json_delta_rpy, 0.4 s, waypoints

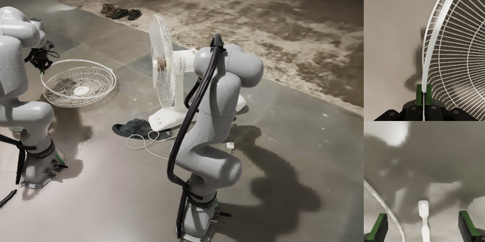R 450 -325 18, -19 30 -94, -76 -64 -5, 87. L 509 804 170, -11 22 -97, 40 -88 -25, 6. Camera -518 -479 1008, 70 22 -68, 31 -95 0

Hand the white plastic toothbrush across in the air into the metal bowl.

{"right": {"position": {"x": -2.0, "y": -0.2, "z": -0.6}, "rotation": {"roll": -0.5, "pitch": -0.1, "yaw": -0.4}, "grip": 0.30}, "left": {"position": {"x": -0.3, "y": -1.0, "z": -40.7}, "rotation": {"roll": 0.0, "pitch": 0.0, "yaw": 0.1}, "grip": 0.00}}
